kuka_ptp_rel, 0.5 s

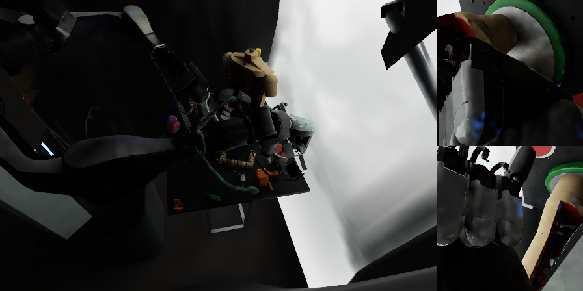R joints -4 -79 107 -143 24 67, 606 -208 120, -30 45 -84, -90 -43 9, 53, tips 49 118 76, 54 42 81, 28 80 14, 41 79 -2, 54 79 -14. L joints 11 -92 75 -146 -70 21, 565 -17 148, 99 13 8, 6 11 -99, 46, tips 38 -110 75, 38 -38 78, 23 -73 15, 37 -72 0, 52 -72 -12. Camera 352 -564 630, 14 64 -76, 97 -23 -2

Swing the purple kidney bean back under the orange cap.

R: GRIP(57.5)
L: PTP_REL {A1 -0.26, A2 -2.01, A3 3.96, A4 -0.78, A5 0.85, A6 1.91}
L: GRIP(42.7)
